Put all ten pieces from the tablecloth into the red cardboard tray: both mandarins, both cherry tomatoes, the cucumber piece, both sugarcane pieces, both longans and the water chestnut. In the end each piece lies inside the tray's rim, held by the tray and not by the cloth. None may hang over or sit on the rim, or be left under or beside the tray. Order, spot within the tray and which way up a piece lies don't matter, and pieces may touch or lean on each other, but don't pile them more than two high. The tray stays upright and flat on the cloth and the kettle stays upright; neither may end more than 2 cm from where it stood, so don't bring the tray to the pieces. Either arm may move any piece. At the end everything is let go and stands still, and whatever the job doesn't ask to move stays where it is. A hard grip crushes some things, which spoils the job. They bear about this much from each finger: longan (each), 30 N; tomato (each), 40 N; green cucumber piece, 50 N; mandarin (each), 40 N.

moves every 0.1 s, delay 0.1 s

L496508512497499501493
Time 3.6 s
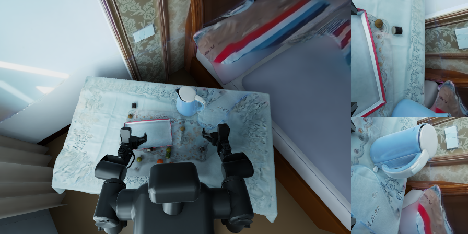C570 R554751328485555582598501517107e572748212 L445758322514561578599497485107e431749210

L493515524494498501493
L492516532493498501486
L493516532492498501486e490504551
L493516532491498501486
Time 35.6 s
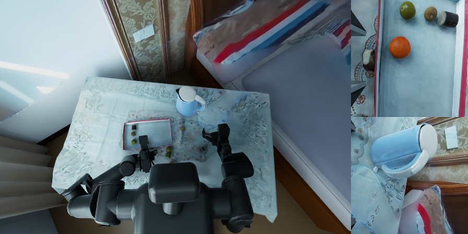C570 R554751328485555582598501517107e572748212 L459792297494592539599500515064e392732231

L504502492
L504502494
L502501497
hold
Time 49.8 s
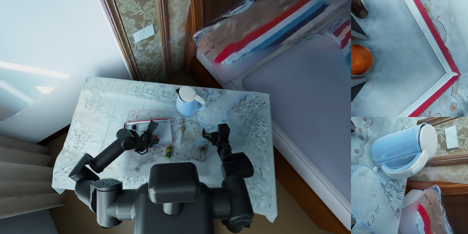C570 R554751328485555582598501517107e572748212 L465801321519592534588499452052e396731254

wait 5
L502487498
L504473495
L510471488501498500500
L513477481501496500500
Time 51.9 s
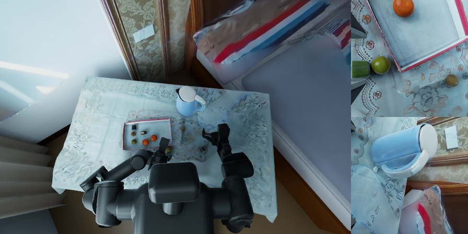C570 R554751328485555582598501517107e572748212 L485791293513592537595499469057e405742240

L505502492500499500500
L505502492
L505502492
L504501493
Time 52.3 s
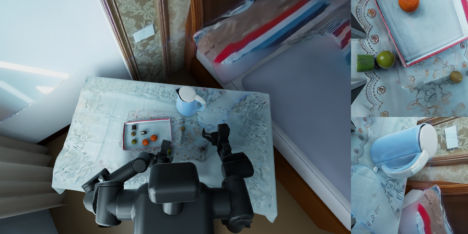C570 R554751328485555582598501517107e572748212 L486792291512592537595500470057e407743238

L504501494500499500500
L503501496
L502500497
hold
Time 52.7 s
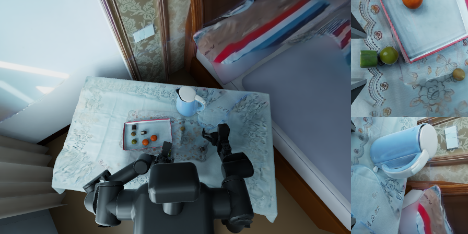C570 R554751328485555582598501517107e572748212 L488792289512592537596500471057e408744236

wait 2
L502508502
L503514505
L502516506
L501512506
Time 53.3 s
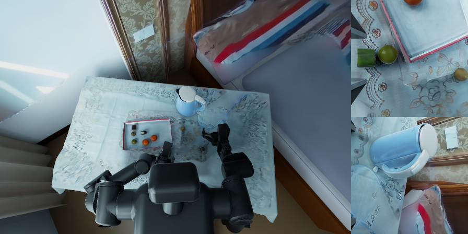C570 R554751328485555582598501517107e572748212 L488796290512592537596500471057e409745236

L501509505
L501507504
L501506504
L501506504
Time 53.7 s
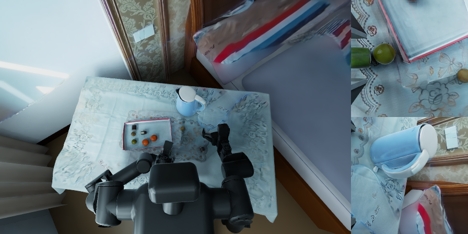C570 R554751328485555582598501517107e572748212 L489799292512592537596500471057e410745237

L501506504
L500504503
L500503502500500500493
L500503502500500500493e503502496
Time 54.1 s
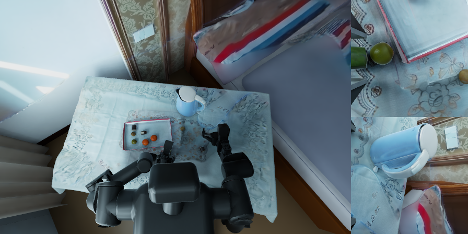C570 R554751328485555582598501517107e572748212 L489801293512592537596500471057e410745237

L500502502500500500486e503502496
L500502501500500500486
L499501500500500500486
L499501500500500500486
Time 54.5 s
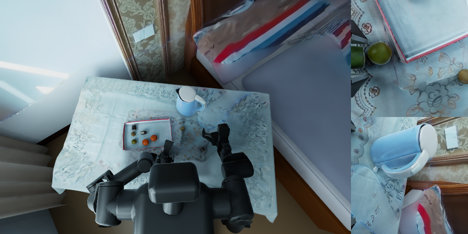C570 R554751328485555582598501517107e572748212 L489802293512592537596499471041e411746237

L499501500500500500486
L499500500500500500486
L499500500500500500486
L499500500500500500493
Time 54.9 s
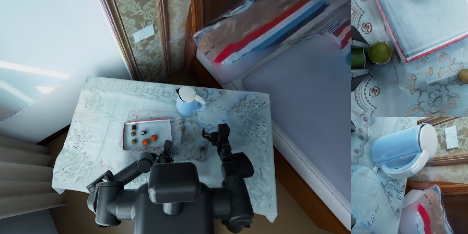C570 R554751328485555582598501517107e572748212 L489802293512592537596499471030e411746237

L500500500500500500493
L500500500500500500493
L499480502500499500490
L499461504500498500490
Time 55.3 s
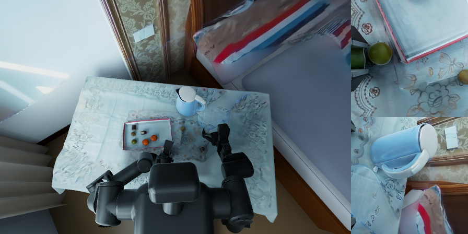C570 R554751328485555582598501517107e572748212 L489801293512592537596500471030e411746237

L498462517501496499490
L496472527501495499490
L492483534501494500490
L491490537501494500490
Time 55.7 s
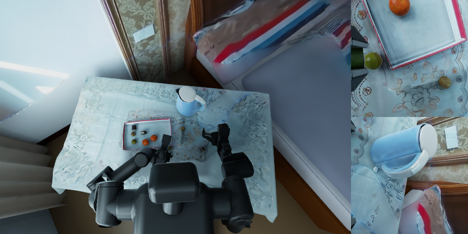C570 R554751328485555582598501517107e572748212 L487788299510593537597499476030e412746241

L491497537501493500490
L491501536501494500490
L493511528501495500490e499496514
L495517520501495500490e498497509
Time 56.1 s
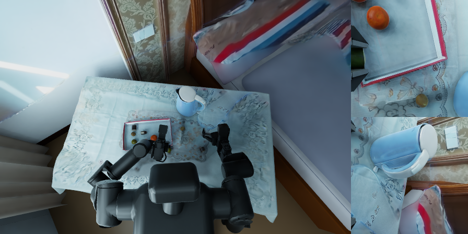C570 R554751328485555582598501517107e572748212 L483788312507592538599499485030e413745247

L496518512500497501490
L498510507
L499508505
L501510504
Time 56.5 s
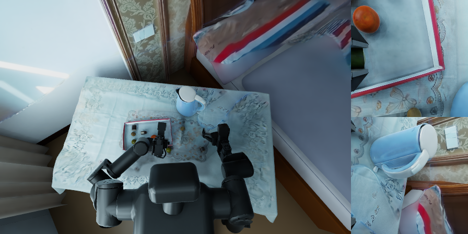C570 R554751328485555582598501517107e572748212 L481794317505592539599500488030e413744250

L500511504
L501508503
L500506503
L501506503
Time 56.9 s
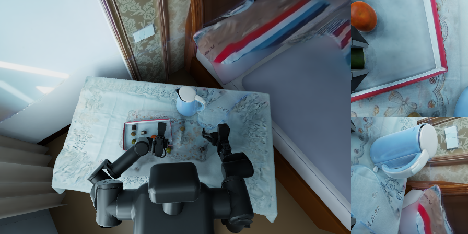C570 R554751328485555582598501517107e572748212 L481798318505592539599500488030e413744250

L500506503
L501505502
L501503502500499499514
L501503501500499499513
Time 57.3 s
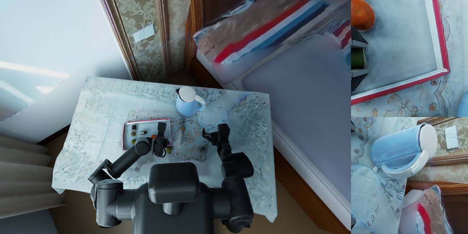C570 R554751328485555582598501517107e572748212 L481800318505592539599500488031e413744250

L501502501500500500510
hold
hold
hold
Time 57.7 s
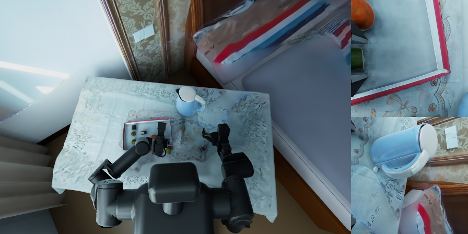C570 R554751328485555582598501517107e572748212 L481801319505592539599499489042e413745249

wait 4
L499478489
L499456479
L505462477501500499515
L509480478501500499515
L512496474499500499511
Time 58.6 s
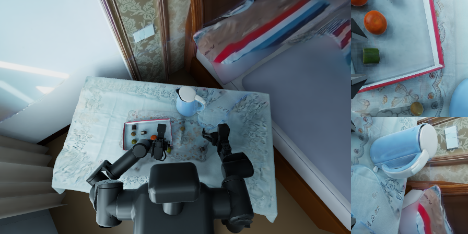C570 R554751328485555582598501517107e572748212 L482788312504592539599500489050e412745247

L514503474
L512506478
L509506482e499501494
L506505485e497500496
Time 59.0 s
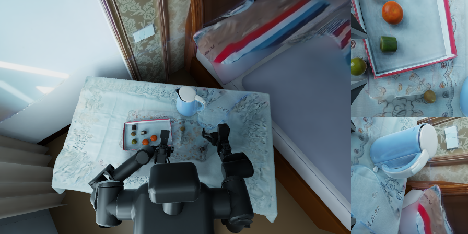C570 R554751328485555582598501517107e572748212 L487789302505592538599499489057e414746242

L504505488
L504504490
L503503491
L503502492
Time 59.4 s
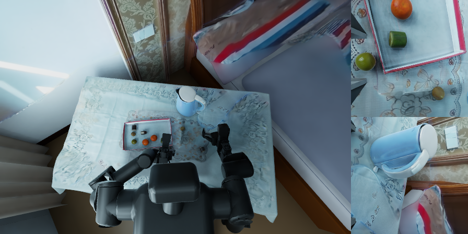C570 R554751328485555582598501517107e572748212 L488791299505592538599499489057e413746241

L503502493
L503502493
L503502493
L503501495
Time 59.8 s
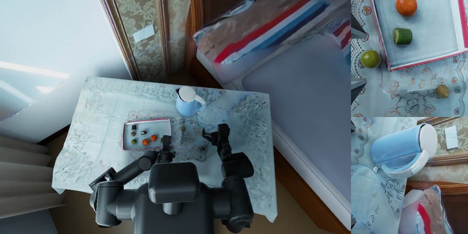C570 R554751328485555582598501517107e572748212 L489792297505592539599499489057e414747239

L502500497
hold
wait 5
L500508503
L500515506
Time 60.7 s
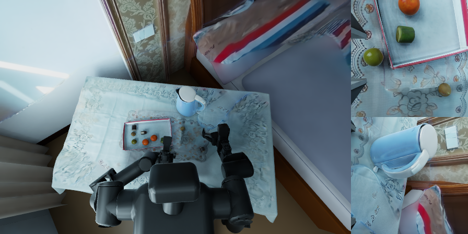C570 R554751328485555582598501517107e572748212 L490792296506592538599499489057e414747239

L499516506
L500512505
L500510505
L500508504
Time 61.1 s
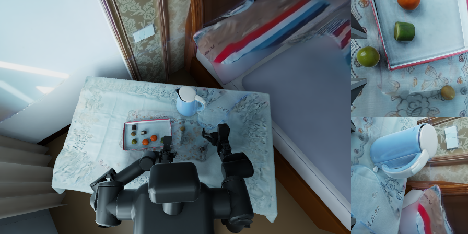C570 R554751328485555582598501517107e572748212 L490798298506592538599499489057e414747239

L499507504
L500506504
L500507504
L500504503
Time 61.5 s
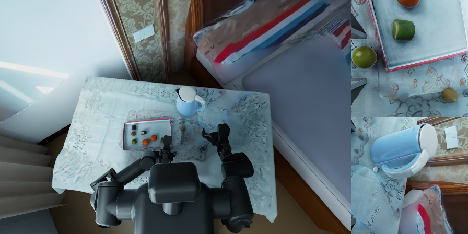C570 R554751328485555582598501517107e572748212 L490801299506592538599499489057e415747239

L499503503500500501493e504502496
L500503503501500501493e505502496
L499503501500499500486
L499502500499500500486
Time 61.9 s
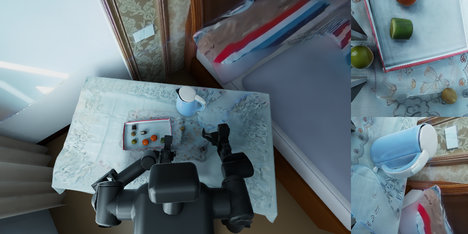C570 R554751328485555582598501517107e572748212 L490802300505592539599499489050e416748239

L499501500500500500486
L499500501500500500486
L499500501500500500486
L499500501500500500486
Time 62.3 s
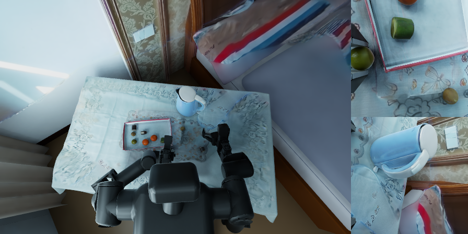C570 R554751328485555582598501517107e572748212 L490802300506592538599499489032e416748238

L499500501500500500486
L499500501500500500493
L500500500500500500493
L500500500500500500493
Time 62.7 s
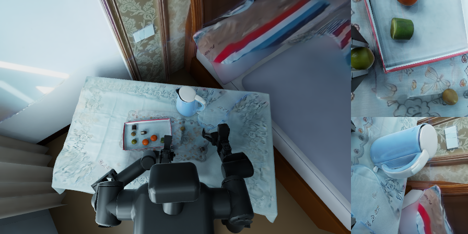C570 R554751328485555582598501517107e572748212 L490802300505592539599499489031e416748238

hold
L498484496
L495467491
L491468501501501500490
L487477510501502500490
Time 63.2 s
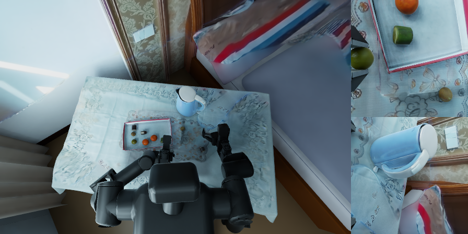C570 R554751328485555582598501517107e572748212 L488794298505592538599499488031e414747239

L482485523501502500490
L481489529
L479495534501502500490
L480499533
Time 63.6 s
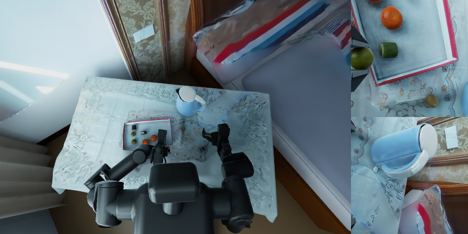C570 R554751328485555582598501517107e572748212 L482789306507592538599498485031e409744244

L479501534501502501490
L480502533
L480502533501502501490
L481503532500503501490
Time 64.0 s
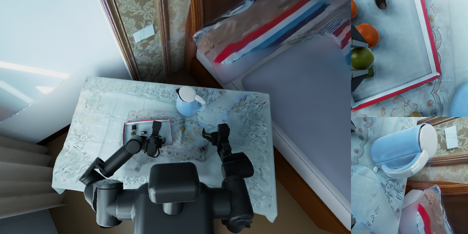C570 R554751328485555582598501517107e572748212 L474790318509592538598499481031e405739251

L480504533
L480505533501501500490
L481508530501502500490
L483509525
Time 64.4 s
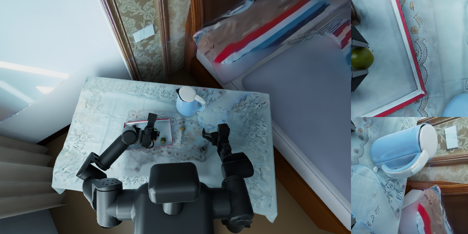C570 R554751328485555582598501517107e572748212 L466792330510592538597498477031e403736257

L488507519
L492509513
L494510509
L496510506
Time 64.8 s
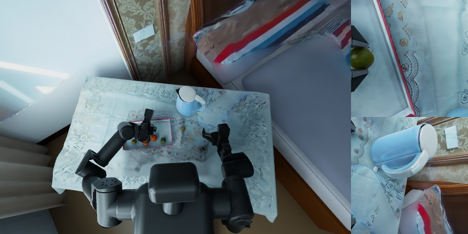C570 R554751328485555582598501517107e572748212 L461796337510592538597499477031e402734260

L497508505
L498506504
L498505504
L499505504
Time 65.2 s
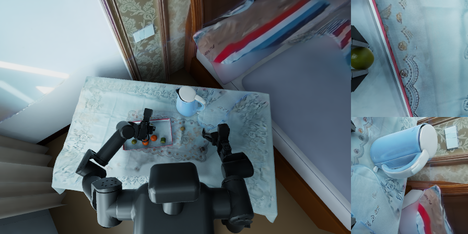C570 R554751328485555582598501517107e572748212 L459799339510592538597499477031e403734261

L499505504
L500504503500501500514
L501504501500501500513
L501503500500500500510
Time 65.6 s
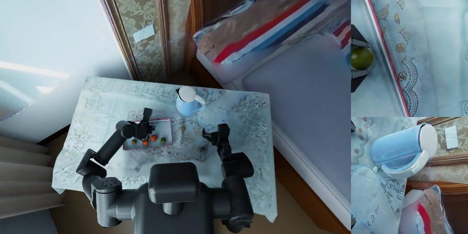C570 R554751328485555582598501517107e572748212 L458800341510592538597499476037e403733262

hold
hold
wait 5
R497511493496499499493 L491489496
R495521486492497499493 L482477493
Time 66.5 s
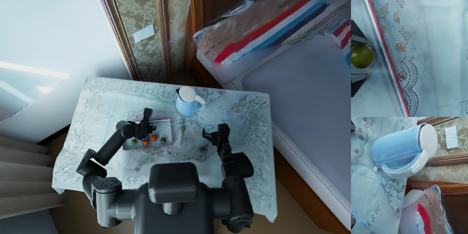C570 R554752327485556582598501518106e572748212 L458800340510592537597499476043e402733261

R496519487493497499486 L482478496
R495520487491497499486 L482478495
R494525484488495498486e514500509 L479476491
R495517490492496498486e515499509 L480479496
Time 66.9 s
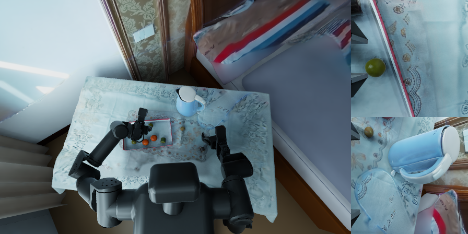C570 R552761321482566573597502522090e574748212 L451792337511592537597498476043e396729258

R501518490491497496486 L481480494501500501540
R496523486487495497486 L478478491500501500540
R500518490489497497486 L479481494500500501540
R502520488487497496486e542488524 L479481494501500501534
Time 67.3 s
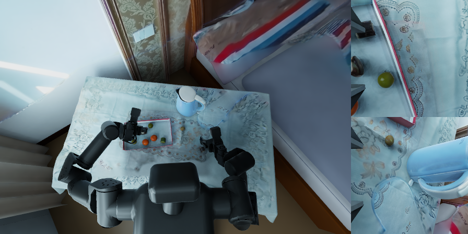C570 R549768316480576563596502528072e583746217 L443784334510592537597499476078e389723255

R501525485485495495489e539487526 L478478491501501500523
R501522487487496495493e529490521 L479481494501500500512
R499522489489496496500 L480482493e487485489
R495524486488495496500 L477479491e485480487
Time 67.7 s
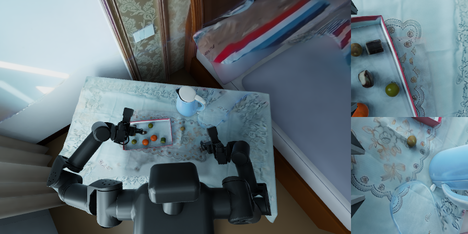C570 R549776310483586547594500533059e595742226 L435776330510592538597499476107e382715250

R496519488490496496500 L479481494
R496518490492496497500e524486515 L483485494
R497518489492496497500e527483515 L486487493
R499517488492496496500 L486487495
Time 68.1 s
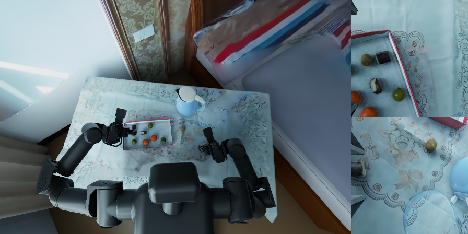C570 R548785305486593533592500539058e600739233 L427769327510592538597499476107e377707245

R497513492494497497500 L490490496
R498510494496498498500e513490510 L493492497
R499508495497499499500e517486509 L495494498
R501507495 L496495499
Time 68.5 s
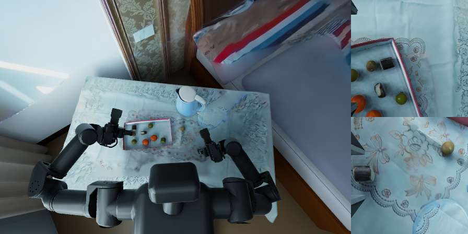C570 R547789302487596526591501541058e605736237 L424766325510592538597499476107e375702243

R498506496498499499500 L497496498
R498506496e510490509 L497495498
R499506497498499499500e513488510 L497495498
R501506496498498498500 L497495499
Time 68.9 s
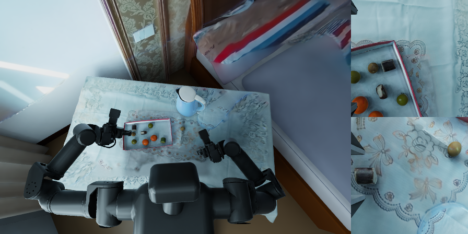C570 R546792300488596524591501542058e608733239 L422765325510592538597499476107e374699242

R499504497 L499497499
R500502499
Re505495504
Re505495504
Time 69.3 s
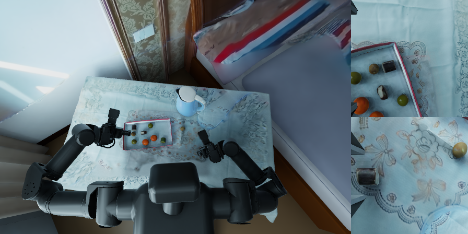C570 R546793299489597522590501543058e609732240 L421764325510592538597499476107e373698241

hold
hold
hold
hold
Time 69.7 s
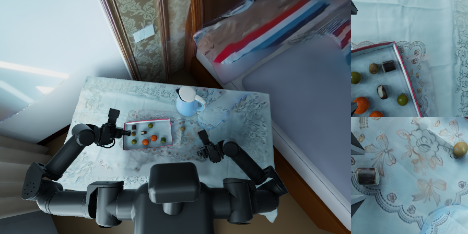C570 R546793299489597522590500543058e610731241 L422764324510592538597499476107e373698241

hold
R500508502
R500514504
R499515503
R499512502
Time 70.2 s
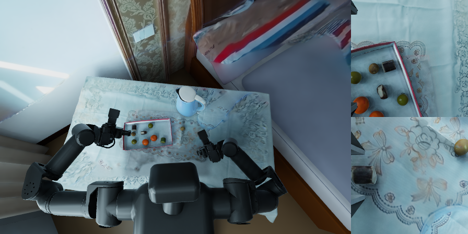C570 R546796301489597523590500543058e610732241 L422764324510592538597499476107e373698241

R499509502e503497506
R499508501e504496506
R501507502
R500507501
